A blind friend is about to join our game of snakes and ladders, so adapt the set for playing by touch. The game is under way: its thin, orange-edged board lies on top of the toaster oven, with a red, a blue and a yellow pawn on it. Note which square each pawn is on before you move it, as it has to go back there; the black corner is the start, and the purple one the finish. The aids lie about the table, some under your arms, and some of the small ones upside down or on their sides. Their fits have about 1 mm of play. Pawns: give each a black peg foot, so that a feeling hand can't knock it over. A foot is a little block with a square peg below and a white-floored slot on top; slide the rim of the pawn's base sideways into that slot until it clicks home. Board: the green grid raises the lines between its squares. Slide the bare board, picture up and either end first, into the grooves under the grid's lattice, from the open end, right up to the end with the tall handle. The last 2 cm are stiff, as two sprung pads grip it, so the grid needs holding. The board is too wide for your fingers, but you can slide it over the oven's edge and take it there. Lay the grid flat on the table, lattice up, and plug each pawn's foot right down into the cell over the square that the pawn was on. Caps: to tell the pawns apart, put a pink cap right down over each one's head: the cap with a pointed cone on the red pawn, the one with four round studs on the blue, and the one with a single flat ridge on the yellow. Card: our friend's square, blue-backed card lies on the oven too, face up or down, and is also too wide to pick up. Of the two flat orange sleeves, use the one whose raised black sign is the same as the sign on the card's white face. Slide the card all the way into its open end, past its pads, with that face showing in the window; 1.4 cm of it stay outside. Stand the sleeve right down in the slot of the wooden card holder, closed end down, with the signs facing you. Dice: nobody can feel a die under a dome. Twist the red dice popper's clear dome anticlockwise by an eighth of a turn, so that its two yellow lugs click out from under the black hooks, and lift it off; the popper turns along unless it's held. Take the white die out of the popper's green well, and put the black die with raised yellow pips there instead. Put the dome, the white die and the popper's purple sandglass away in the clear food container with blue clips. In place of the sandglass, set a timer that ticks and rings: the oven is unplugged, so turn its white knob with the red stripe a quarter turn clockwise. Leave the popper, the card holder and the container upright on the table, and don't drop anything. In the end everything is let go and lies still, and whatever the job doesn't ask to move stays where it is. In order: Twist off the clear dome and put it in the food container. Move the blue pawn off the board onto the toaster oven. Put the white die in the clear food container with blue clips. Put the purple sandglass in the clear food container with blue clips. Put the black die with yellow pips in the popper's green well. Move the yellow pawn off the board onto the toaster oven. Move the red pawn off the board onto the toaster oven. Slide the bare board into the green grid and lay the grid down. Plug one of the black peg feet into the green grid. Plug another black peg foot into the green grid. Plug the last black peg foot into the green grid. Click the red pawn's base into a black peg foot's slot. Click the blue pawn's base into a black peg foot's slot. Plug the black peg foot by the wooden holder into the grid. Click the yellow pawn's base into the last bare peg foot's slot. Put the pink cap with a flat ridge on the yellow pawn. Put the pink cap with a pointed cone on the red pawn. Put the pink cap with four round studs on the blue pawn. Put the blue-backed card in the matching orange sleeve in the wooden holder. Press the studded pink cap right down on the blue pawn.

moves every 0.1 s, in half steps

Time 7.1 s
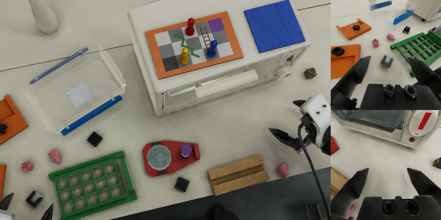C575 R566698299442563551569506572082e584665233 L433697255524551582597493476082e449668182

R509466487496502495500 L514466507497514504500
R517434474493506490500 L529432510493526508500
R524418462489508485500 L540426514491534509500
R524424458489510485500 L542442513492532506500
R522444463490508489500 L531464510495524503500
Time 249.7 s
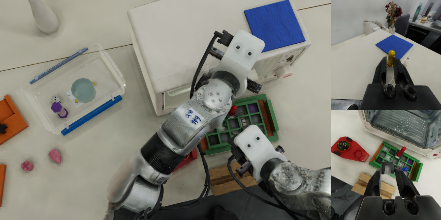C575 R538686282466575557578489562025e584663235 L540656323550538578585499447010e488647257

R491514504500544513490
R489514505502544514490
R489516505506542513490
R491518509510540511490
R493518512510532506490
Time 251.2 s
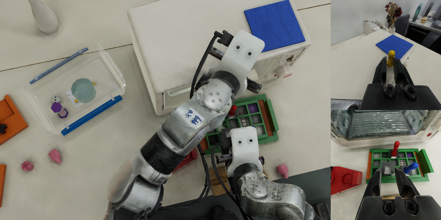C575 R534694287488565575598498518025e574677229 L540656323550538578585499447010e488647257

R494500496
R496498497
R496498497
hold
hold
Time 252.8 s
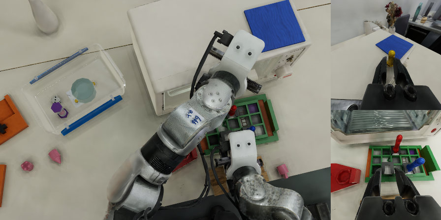C575 R534697286487564575598498519025e574677226 L540656323550538578585499447010e488647257

R500520500
R502518499
R502514499
R503516496
R500500500500500500490
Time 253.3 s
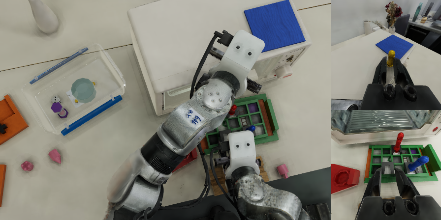C575 R534698287486563577598498519025e573678225 L540656323550538578585499447010e488647257

hold
hold
hold
hold
hold
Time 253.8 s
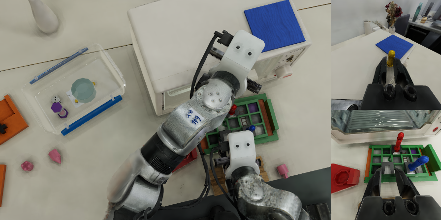C575 R534698287486563577598498519025e573678225 L540656323550538578585499447010e488647257

R500500500
R500500500500500500514
R500500500500500500511
R500500500500500500509
hold
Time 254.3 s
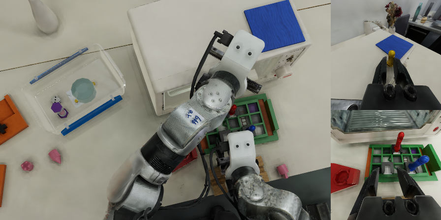C575 R534698287486563576598498519036e573678225 L540656323550538578585499447010e488647257

hold
hold
R502478495
R502456490
R518446472498502505500
R533452458494504510500
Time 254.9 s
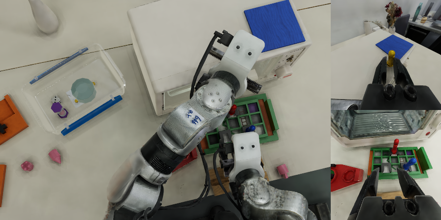C575 R536693283487564575598500518036e575676225 L540656323550538578585499447010e488647257

R559472466490504511494
R569482487490502511494
R570490502492500511500
R571488519497500504500
R570488527504498498500
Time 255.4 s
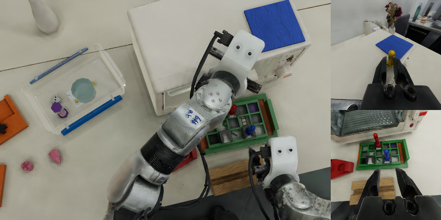C575 R550690281483569570598506517030e584666217 L540656323550538578585499447010e488647257

R569488529506498493500
R552492522506500493500
R537498527506500495500
R527506529506500495500
R526508532508500494500
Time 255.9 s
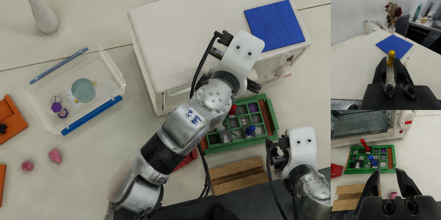C575 R558690286483567573598503519030e586663216 L540656323550538578585499447010e488647257

R522508527506500493500
R519506522505500496500e505492511
R516506519
R516504519505500496500
R516506519
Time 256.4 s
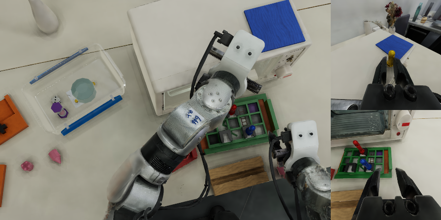C575 R560692289484565574598501520030e586663218 L540656323550538578585499447010e488647257

R516504519505500496500
R513502514
R511500508
R507496506
R507496506
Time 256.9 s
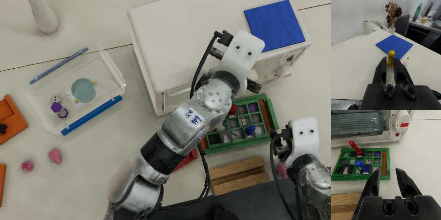C575 R561693291484565575598500521030e586663219 L540656323550538578585499447010e488647257

R507496506
R507496506
R506496504
R505498502
R504498503
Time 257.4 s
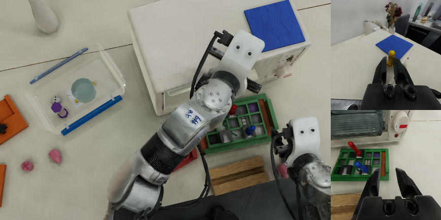C575 R562692291485564575598499520030e586663219 L540656323550538578585499447010e488647257

hold
hold
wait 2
R498518505 L500484500
R499536512501498497500 L500468500
R495542518 L496446491500502500490
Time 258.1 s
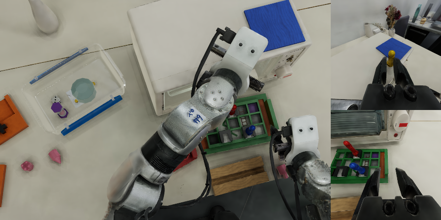C575 R562695293485564576598498520030e586664220 L540652323550537578584500447010e488645257

R493538519 L492436479
R493524514 L495452480497504499490
R495516504 L501476455497512499490
R495510498 L501496436497518499490
R495504498 L502498433499518498490
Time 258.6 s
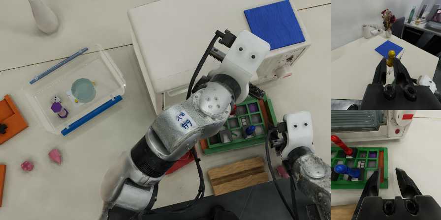C575 R562699296486564575598497521030e585666223 L540645315555538575581499441010e486645258

R495504498499500503470 L503514432502520499490
R495502498499500503470 L502532433502520499490
R495502498499500503483 L501538436502518499490
R497502499500500500492 L503542437504518500490
R497502499500500500492 L501550437504520500490
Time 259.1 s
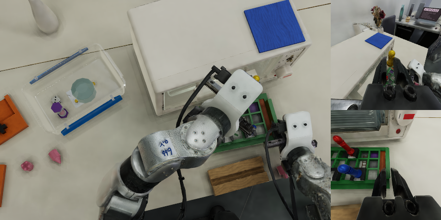C575 R561699296485564575598498521009e584666223 L539652302563536568573499432010e481657255

R497502499500500500492 L499550443502518499490
L502552444502520499490
L502558444500520500490
L503556450500518500490
L500558458500516500490
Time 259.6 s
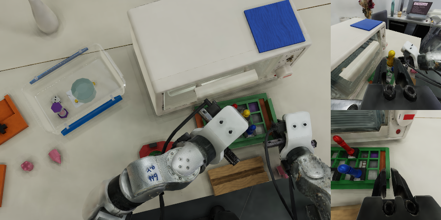C575 R561699296485564576598498520009e584667223 L538665291572537559564500423010e474667249

L500564462499516498490
L499562465499514498490
L502566472499514498490
L505564478499512498490
L503566483499510498490
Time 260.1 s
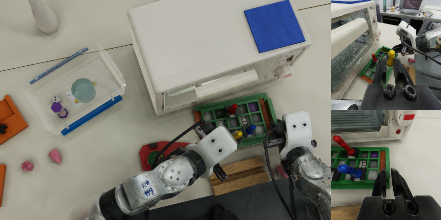C575 R561699296485564576598498520009e584667223 L537679285577538551556499417010e467673242

L502544490499506498490
L502536495
L502534499
L498538501500500500490
L498532501
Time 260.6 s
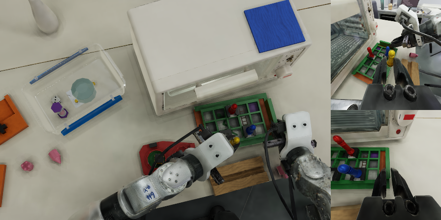C575 R561699296485564576598498521009e584667223 L537687284578538549553499415010e465676239

L500528500
L499524498
L497522499499500498490
L499520498
L500520500
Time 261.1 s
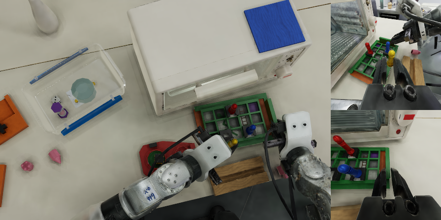C575 R561699296485564576598498521009e584667223 L537692284579538549553500415010e464677238

L500516500
L499510498
L501506497
L501504497
L499504498
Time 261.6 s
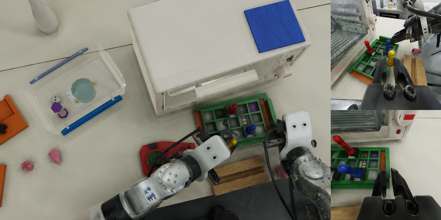C575 R561699296485564576598498521009e584667223 L537693284579538549553500415010e464677237

L501504497
hold
hold
hold
hold
L496504502
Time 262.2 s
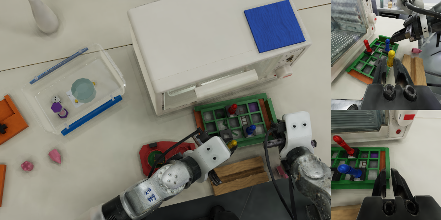C575 R561699296485564576598498521009e584667223 L537693284579538549553499415010e464677237

L495508504
L494510505
L493512503
L495512503
L498512501
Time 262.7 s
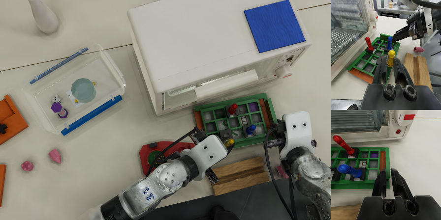C575 R561699296485564576598498521009e584667223 L536695285579537549553499415010e464678236

L499512503
L500510504
L500508504
L500508504
L501508502
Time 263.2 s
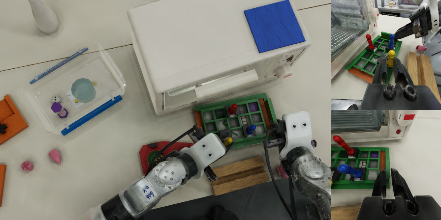C575 R561699296485564576598498521009e584667223 L536697286579538549553499415010e464678236

L501508502
L502506499
L501506497
L501504497
L500506496
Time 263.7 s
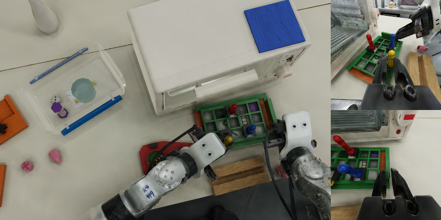C575 R561699296485564576598498521009e584667223 L536697286579537549553499415010e464678236

L500506496
L501506497
L501504497
L501504497
L499504498
L500500500500500500490
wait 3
L499500503498502501490
L498500505499502503490
L499500512
L495500518
L495500518
L492500519
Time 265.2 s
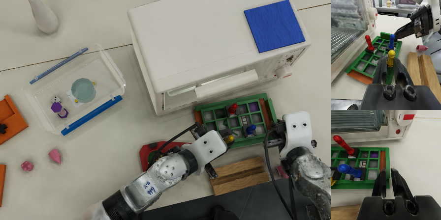C575 R561699296486564576598498520009e584667223 L537697287580538546550499413010e465677237

L500500500500500500490
L500500500
hold
hold
hold
L496500500
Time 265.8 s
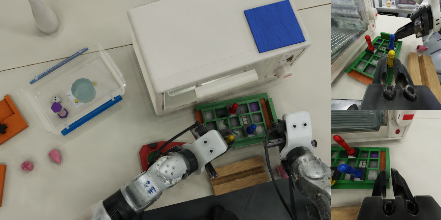C575 R561699296486564576598498520009e584667223 L537697287580538546550499413010e465677238

L494498501
L495498503
L494498507
L495496513
L493496519
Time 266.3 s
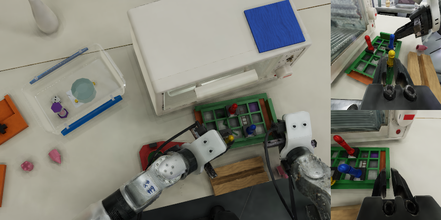C575 R561699296486564576598498521009e584667223 L537697287581538545549499413010e465677238

L491498524
L490498529
L489500527503494501490
L492500515
L492498511
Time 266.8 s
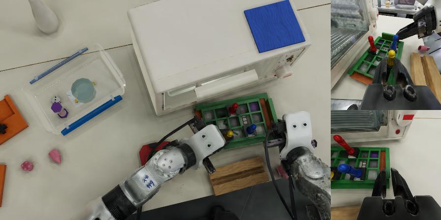C575 R561699296486564576598497520009e584667223 L536697289582537544548498412010e465676239

L494498510
L494498510
L494498510
L495498509
L498498505
hold
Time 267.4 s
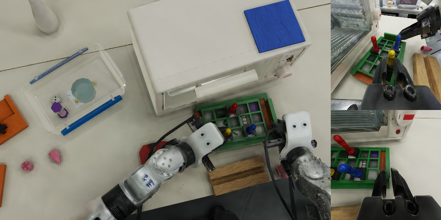C575 R561699296486564576598498520009e584667223 L536697290580538546550499413010e465676239

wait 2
L500500500
hold
L500500500500500500519
L500500500500500500519
L500500500500500500515
